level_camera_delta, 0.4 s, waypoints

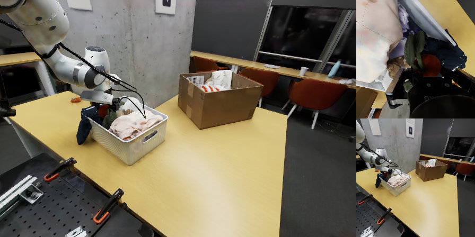R -352 463 766, -10 97 21, -99 -10 0, 78. Camera 624, 4 53 85, 100 -7 0

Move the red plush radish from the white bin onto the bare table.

R540388463496506503460
